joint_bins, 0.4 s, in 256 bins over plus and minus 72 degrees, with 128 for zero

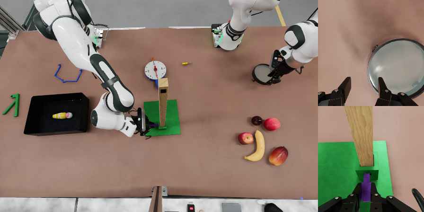R joints 27 54 3 -76 55 135 -105, 630 -31 58, -6 67 -74, 100 8 -1, 19. L joints -13 -7 42 -158 12 153 131, 343 706 95, 0 0 -100, -92 38 0, 51. Camera 819 26 939, -33 -2 -94, 0 100 -2

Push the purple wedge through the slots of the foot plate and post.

129 129 128 130 127 128 130 0 128 128 128 128 128 128 128 144
